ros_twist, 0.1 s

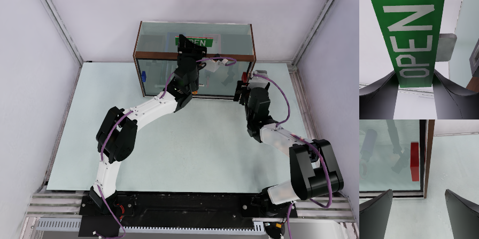R 436 -245 184, 98 -6 -17, -7 -100 0, 68. L 519 18 354, 99 -4 14, 15 3 -99, 42. Camera -169 6 955, 51 2 -86, 2 -100 -2

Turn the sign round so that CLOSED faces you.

right_twist: {linear: {x: -0.031, y: 0.144, z: 0.028}, angular: {x: 0.95, y: 0.30, z: 0.80}}
right_gripper: {position: 0.068}
left_twist: {linear: {x: 0.046, y: -0.080, z: 0.072}, angular: {x: 0.22, y: -0.04, z: -0.97}}
left_gripper: {position: 0.000}
